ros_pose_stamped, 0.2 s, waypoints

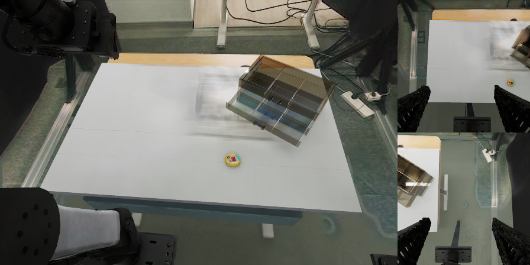R 275 -354 305, 46 -1 -89, 0 -100 1, 94. L 275 361 311, 47 2 -88, 2 -100 -2, 94. Camera -55 123 558, 56 9 -82, 9 -99 -5
right_pose: {position: {x: 0.2751, y: -0.3545, z: 0.3047}, orientation: {x: 0.972, y: 0.003, z: 0.237, w: 0.005}}
right_gripper: {position: 0.0940}
left_pose: {position: {x: 0.2747, y: 0.3611, z: 0.3109}, orientation: {x: -0.970, y: -0.005, z: -0.244, w: 0.010}}
left_gripper: {position: 0.0940}

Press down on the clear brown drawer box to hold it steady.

right_pose: {position: {x: 0.2767, y: -0.3518, z: 0.3035}, orientation: {x: 0.972, y: 0.003, z: 0.237, w: 0.005}}
left_pose: {position: {x: 0.2748, y: 0.3570, z: 0.3084}, orientation: {x: -0.969, y: -0.005, z: -0.247, w: 0.011}}
